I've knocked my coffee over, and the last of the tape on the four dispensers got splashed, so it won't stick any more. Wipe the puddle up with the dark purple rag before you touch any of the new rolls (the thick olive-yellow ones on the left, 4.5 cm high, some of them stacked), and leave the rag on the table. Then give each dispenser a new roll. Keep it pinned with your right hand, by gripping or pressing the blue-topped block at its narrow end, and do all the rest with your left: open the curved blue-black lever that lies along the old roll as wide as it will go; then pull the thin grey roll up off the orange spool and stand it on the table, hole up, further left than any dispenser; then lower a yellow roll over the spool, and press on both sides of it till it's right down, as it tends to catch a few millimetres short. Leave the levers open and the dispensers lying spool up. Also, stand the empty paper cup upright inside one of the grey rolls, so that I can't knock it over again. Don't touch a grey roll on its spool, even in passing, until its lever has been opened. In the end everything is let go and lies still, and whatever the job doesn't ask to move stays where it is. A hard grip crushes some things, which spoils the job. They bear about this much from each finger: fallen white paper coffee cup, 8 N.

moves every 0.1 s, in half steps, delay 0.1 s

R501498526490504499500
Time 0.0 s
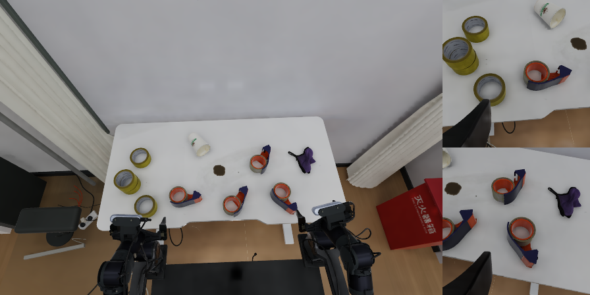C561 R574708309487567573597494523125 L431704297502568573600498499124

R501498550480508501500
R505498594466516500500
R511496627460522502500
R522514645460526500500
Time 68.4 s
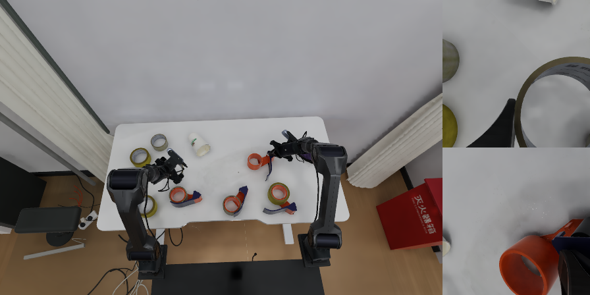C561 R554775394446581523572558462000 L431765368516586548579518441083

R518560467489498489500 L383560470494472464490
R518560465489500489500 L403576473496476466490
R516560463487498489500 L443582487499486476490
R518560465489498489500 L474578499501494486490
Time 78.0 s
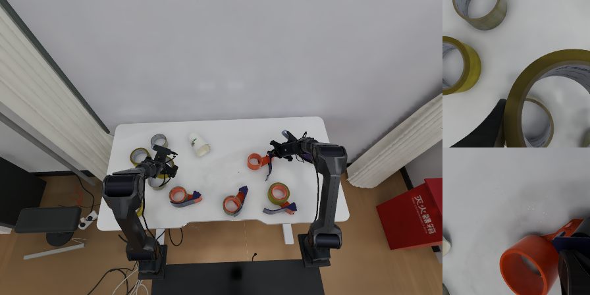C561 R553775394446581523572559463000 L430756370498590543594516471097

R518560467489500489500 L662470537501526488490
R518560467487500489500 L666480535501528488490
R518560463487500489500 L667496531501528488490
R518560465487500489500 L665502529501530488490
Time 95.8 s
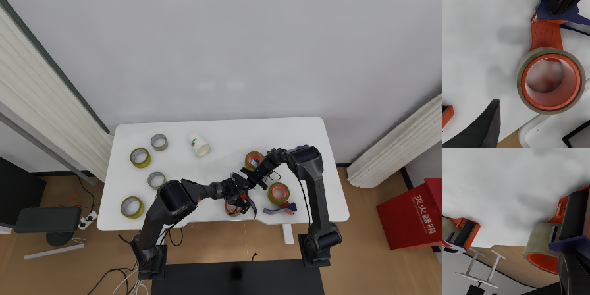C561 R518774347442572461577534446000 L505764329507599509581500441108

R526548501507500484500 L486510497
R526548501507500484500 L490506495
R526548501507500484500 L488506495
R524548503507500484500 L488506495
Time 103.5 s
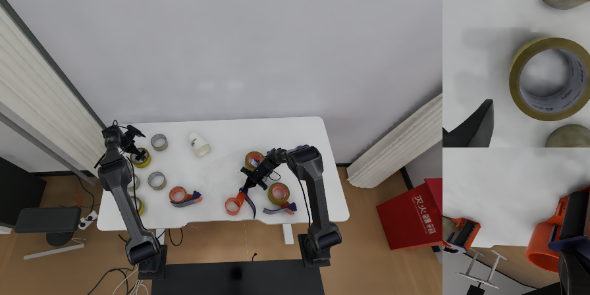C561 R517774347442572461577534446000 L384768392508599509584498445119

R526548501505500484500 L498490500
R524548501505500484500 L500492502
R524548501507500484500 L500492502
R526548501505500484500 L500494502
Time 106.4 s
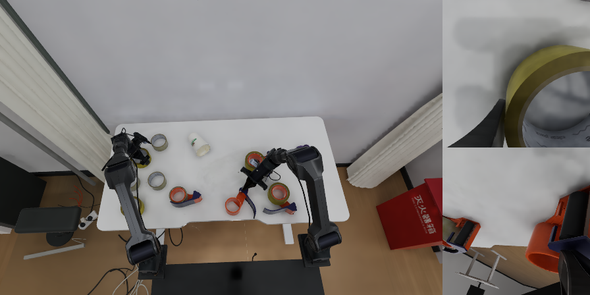C561 R517774347442572461577534446000 L386786393507599508584498445099

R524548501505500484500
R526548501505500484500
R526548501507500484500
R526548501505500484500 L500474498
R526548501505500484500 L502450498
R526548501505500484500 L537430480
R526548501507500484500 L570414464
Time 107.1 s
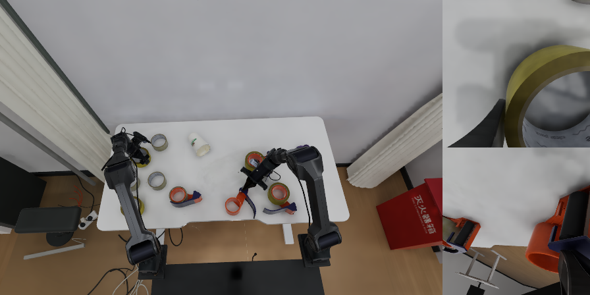C561 R517774347442572461577534446000 L386782393507599508584498445099

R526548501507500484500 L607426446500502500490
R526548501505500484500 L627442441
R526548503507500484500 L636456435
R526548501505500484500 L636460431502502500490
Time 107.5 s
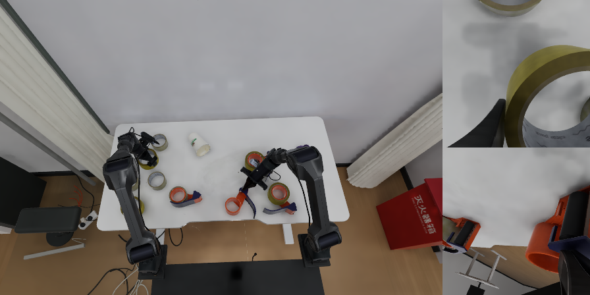C561 R517774347442572461577534446000 L406772383507600507583498444099

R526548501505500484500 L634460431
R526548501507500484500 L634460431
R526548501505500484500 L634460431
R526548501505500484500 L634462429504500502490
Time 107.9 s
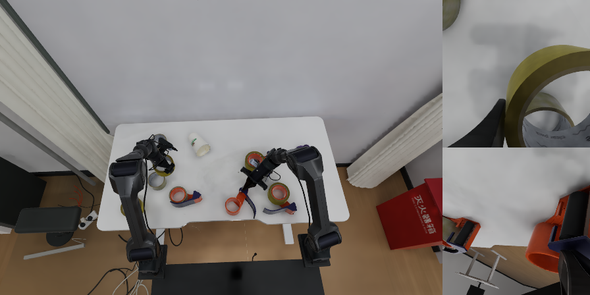C561 R517774347442572461577534446000 L429767371508599507582497443099

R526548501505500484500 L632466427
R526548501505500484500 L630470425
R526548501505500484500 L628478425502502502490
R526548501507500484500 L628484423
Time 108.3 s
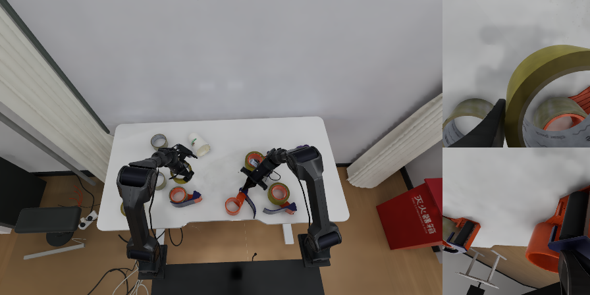C561 R517774347442572461577534446000 L451762360507599508581499442099

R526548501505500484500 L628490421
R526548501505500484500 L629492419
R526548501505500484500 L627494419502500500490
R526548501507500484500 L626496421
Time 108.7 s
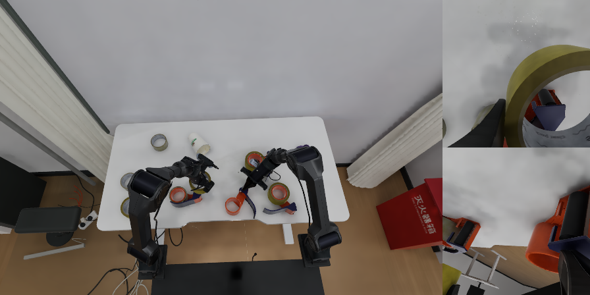C561 R517774347442572461577534446000 L474761347506600508581500441099

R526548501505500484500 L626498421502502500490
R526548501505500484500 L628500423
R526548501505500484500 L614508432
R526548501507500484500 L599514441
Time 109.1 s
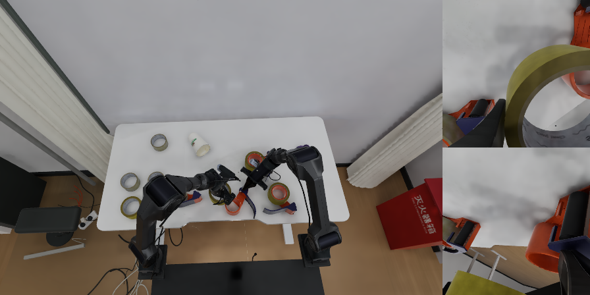C561 R517774347442572461577534446000 L497762335508599509580499440099

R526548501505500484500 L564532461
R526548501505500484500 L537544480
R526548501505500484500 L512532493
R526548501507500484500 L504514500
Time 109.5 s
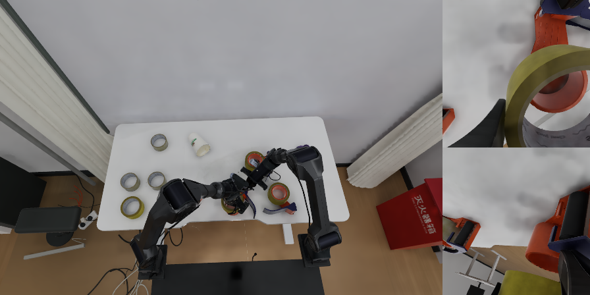C561 R517774347442572461577534446000 L504768329505600508580501441099

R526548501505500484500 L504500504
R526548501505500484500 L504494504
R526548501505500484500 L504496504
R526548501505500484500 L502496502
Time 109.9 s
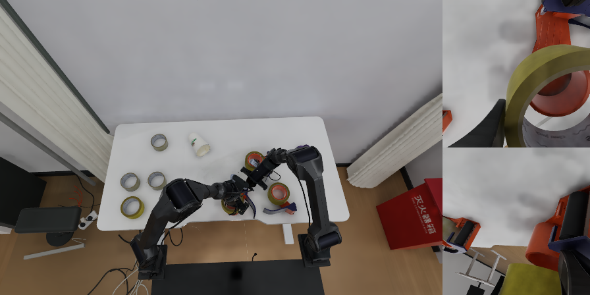C561 R517774347442572461577534446000 L505769329505600508580501440099

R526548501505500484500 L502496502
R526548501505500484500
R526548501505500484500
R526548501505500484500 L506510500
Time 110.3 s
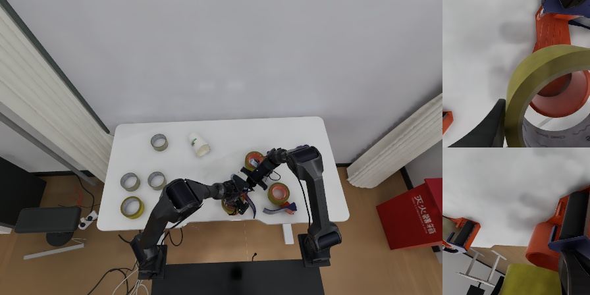C561 R517774347442572461577534446000 L505769329505599509580501440099

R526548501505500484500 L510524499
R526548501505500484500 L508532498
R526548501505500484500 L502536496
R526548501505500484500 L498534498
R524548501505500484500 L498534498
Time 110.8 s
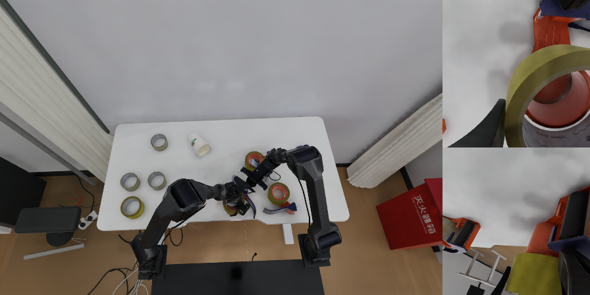C561 R517774347442572461577534446000 L506773329506599509580501440099

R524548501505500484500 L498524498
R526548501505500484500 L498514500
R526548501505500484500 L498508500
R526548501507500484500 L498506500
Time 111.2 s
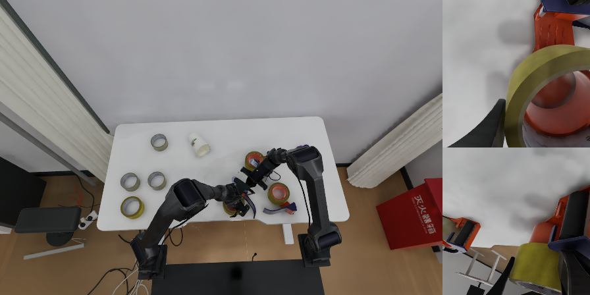C561 R517774347442572461577534446000 L506776329505599509580501440099

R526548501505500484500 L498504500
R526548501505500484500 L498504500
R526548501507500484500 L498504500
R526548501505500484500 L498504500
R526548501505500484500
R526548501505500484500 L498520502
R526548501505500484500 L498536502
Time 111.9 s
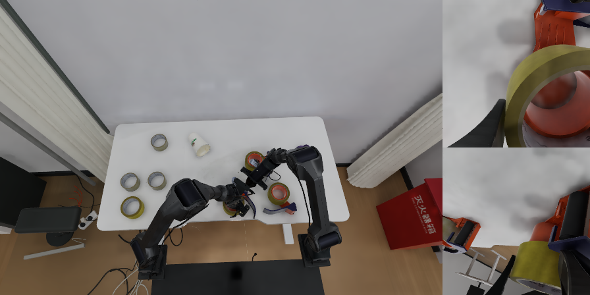C561 R517774347442572461577534446000 L506777329505599509580501440099

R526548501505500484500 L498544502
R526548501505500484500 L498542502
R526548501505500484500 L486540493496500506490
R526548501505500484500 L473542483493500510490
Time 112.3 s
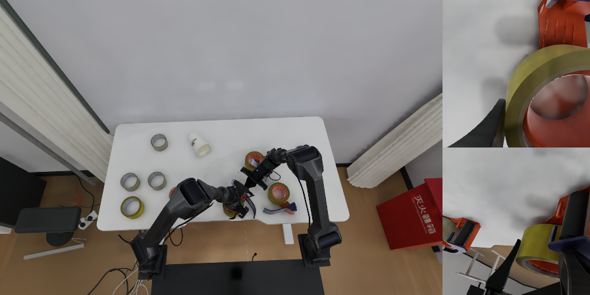C561 R517774347442572461577534446000 L506784328505599509580501440099

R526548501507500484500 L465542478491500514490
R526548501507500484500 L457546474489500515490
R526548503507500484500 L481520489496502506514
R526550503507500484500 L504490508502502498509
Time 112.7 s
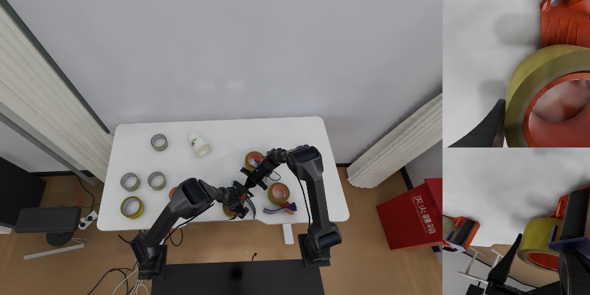C561 R517774346442572461577534446000 L505785328504600508580501440102

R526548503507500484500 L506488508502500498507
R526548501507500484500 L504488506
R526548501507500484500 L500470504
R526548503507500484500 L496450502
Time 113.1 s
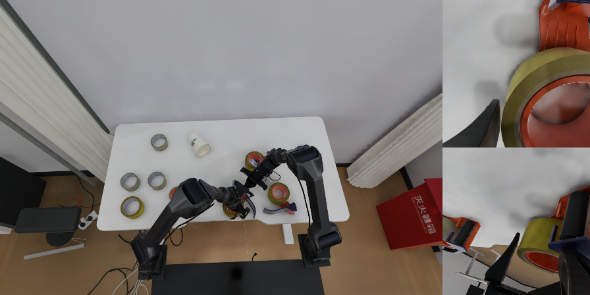C561 R517774346442572461577534446000 L507784329506599509580501440109

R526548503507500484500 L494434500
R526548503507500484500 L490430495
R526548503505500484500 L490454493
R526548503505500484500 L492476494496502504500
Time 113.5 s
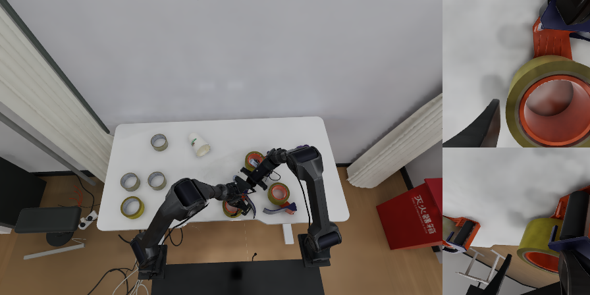C561 R517774346442572461577534446000 L508773331507599511580501440109

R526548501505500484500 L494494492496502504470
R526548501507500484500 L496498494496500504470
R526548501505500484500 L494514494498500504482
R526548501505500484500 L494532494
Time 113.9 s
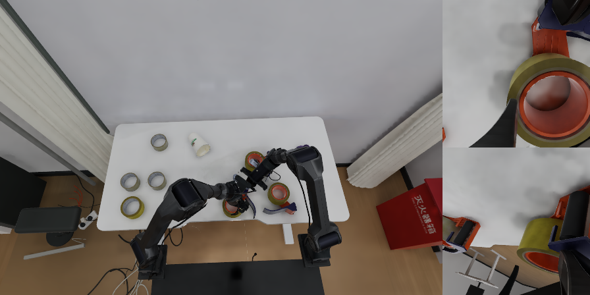C561 R517774346442572461577534446000 L508773331507599510580501440079

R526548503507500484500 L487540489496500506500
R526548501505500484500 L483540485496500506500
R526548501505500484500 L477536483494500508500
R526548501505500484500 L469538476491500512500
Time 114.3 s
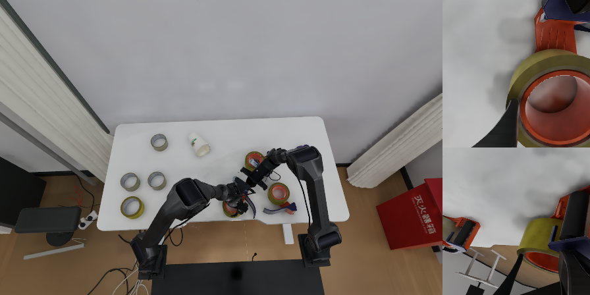C561 R517774346442572461577534446000 L507778330505599509580501440079

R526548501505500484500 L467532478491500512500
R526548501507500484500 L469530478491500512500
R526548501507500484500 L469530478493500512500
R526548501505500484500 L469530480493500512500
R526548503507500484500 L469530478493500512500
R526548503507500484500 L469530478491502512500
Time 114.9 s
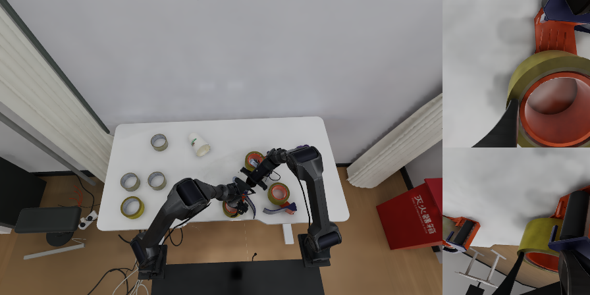C561 R517774346442572461578534447000 L507778330505599509580501440079

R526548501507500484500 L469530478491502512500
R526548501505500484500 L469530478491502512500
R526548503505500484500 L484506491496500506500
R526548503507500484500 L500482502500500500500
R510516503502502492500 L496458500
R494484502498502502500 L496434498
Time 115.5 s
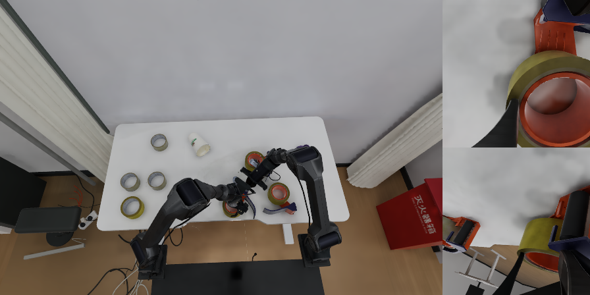C561 R517774346442572461578534447000 L507776330506599510580501439079

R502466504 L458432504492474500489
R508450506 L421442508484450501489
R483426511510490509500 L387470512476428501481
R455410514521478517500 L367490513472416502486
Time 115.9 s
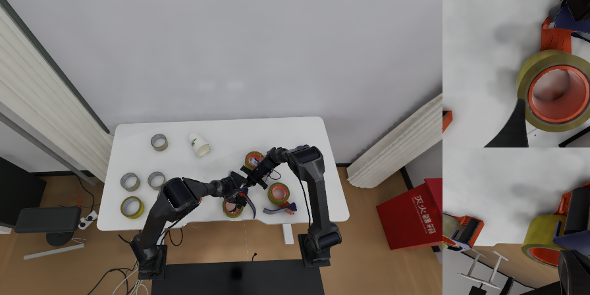C561 R517769348441572463577534446000 L500765333507599507590497456062

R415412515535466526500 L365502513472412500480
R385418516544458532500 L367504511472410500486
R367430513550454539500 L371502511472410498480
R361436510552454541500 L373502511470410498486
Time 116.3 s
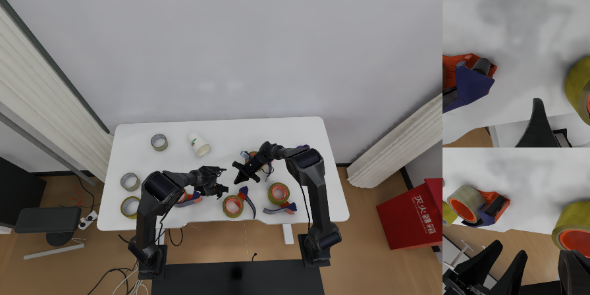C561 R502758350438571465579555471000 L479765338507600498600493506037

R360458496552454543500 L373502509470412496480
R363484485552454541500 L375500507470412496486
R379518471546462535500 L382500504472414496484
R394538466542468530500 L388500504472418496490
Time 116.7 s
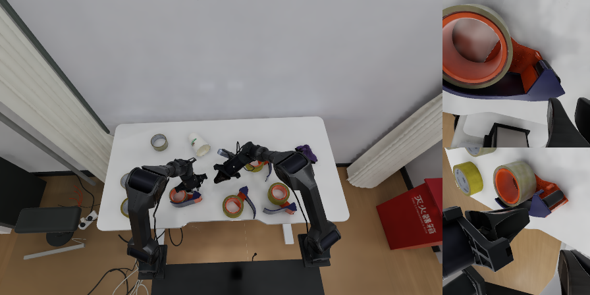C561 R480755347432565467567574507000 L458766343512599490584495554012

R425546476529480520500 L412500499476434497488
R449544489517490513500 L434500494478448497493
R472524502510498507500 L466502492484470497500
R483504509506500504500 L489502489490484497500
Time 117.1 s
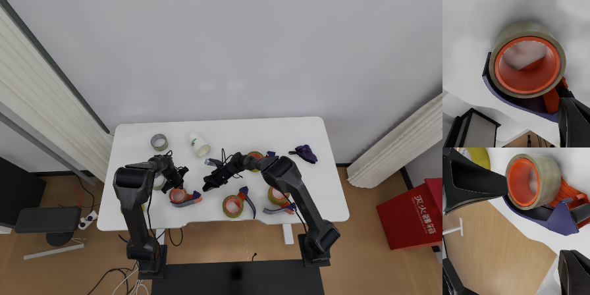C561 R472765342430563467560577521000 L445765345516598486563500578000

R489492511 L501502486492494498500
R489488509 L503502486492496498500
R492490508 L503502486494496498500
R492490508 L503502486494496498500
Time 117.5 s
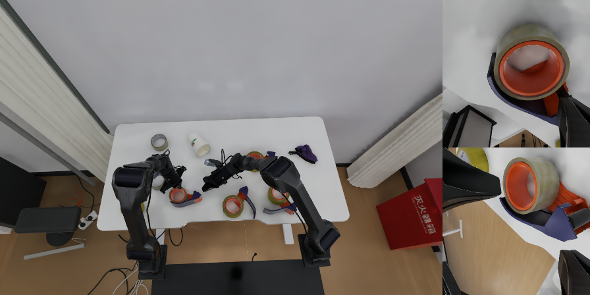C561 R471764343429563468560577521000 L445765345517598486562501579000

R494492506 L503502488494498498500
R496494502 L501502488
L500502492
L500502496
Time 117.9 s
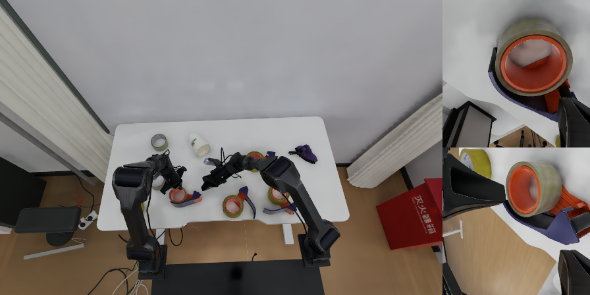C561 R470764344429563469559578522000 L445765344518597484561502579000

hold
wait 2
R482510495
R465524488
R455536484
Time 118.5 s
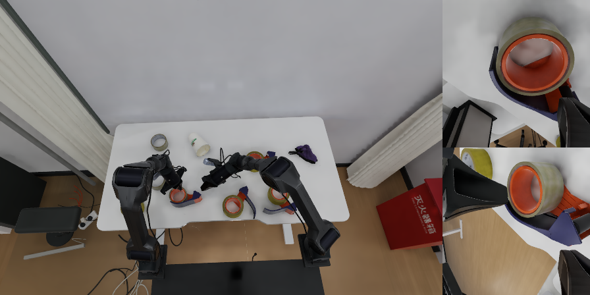C561 R468764343429563469558578523000 L445765344518597484561502579000

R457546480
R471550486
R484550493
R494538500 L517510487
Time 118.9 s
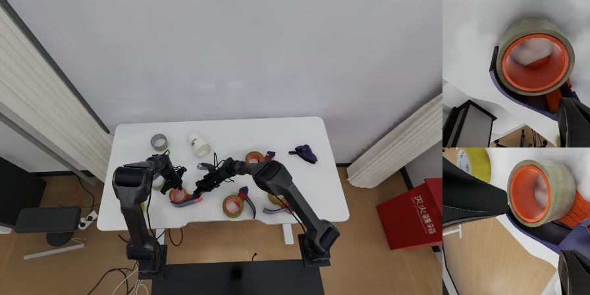C561 R462772340429563468558578523000 L445765343518597483561502579000

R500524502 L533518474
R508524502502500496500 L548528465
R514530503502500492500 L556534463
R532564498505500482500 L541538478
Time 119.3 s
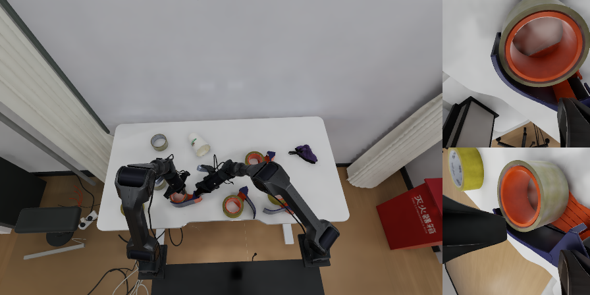C561 R462775341429563469559577523000 L451769337518597482562503579000

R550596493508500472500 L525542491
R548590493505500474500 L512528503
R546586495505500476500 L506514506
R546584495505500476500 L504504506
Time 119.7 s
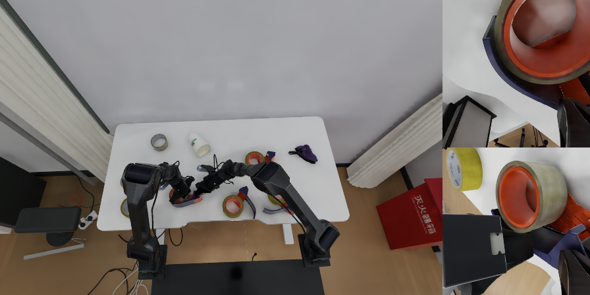C561 R462775341429564469559577524000 L454774335518597482560504580000

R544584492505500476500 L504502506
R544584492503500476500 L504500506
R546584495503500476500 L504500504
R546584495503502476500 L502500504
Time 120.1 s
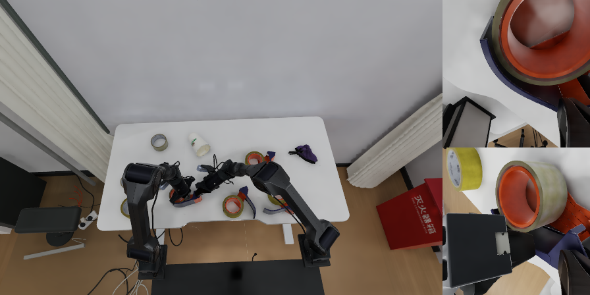C561 R462775341430564469559577524000 L454774336518597483560503580000

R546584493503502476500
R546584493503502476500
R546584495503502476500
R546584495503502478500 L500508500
